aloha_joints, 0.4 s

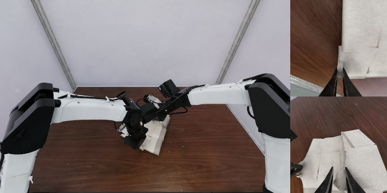R joints 40 119 84 -21 -20 -14, 356 -29 77, 19 59 -79, 88 -46 -14, 26. L joints -58 123 91 -53 3 -114, 219 36 36, 1 -11 -99, 83 -56 7, 11. Camera -79 6 575, 77 0 -63, 0 -100 0
[-1.014, 2.143, 1.591, -0.922, 0.052, -1.992, 0.12, 0.700, 2.070, 1.466, -0.372, -0.345, -0.237, 0.27]

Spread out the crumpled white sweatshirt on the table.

[-1.014, 2.143, 1.591, -0.922, 0.051, -1.992, 0.00, 0.704, 2.066, 1.466, -0.369, -0.276, -0.266, 0.28]
